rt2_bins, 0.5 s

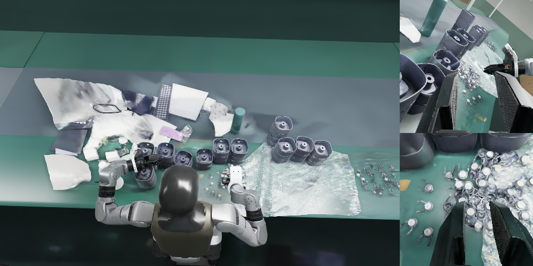R 215 -192 92, 67 7 -74, 6 -100 -4, 21. L 250 124 217, 36 -93 -10, -75 -35 56, 32. Camera -197 -50 1141, 53 0 -85, 3 -100 2

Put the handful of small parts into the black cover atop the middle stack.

0 149 148 108 121 155 116 192 132 71 130 115 133 82 159
